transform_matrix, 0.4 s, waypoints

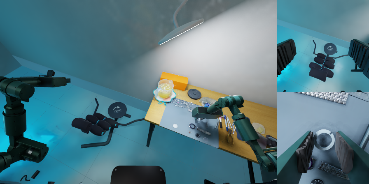R 472 -436 39, 21 -2 -98, -9 -100 0, 31. L 552 448 340, 74 -2 -67, -3 -100 0, 80. Base. Camera 59 1 830, 64 0 -77, 0 -100 0
right matrix: 0.973 -0.092 0.212 0.472 -0.089 -0.996 -0.023 -0.436 0.213 0.003 -0.977 0.039; gripper: 0.031
left matrix: 0.671 -0.027 0.741 0.552 -0.021 -1.000 -0.017 0.448 0.741 -0.004 -0.671 0.340; gripper: 0.080
base: 0.000 0.000 0.000

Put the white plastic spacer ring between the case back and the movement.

right matrix: 0.936 0.279 0.215 0.421 0.272 -0.960 0.064 -0.340 0.225 -0.002 -0.974 0.046; gripper: 0.020
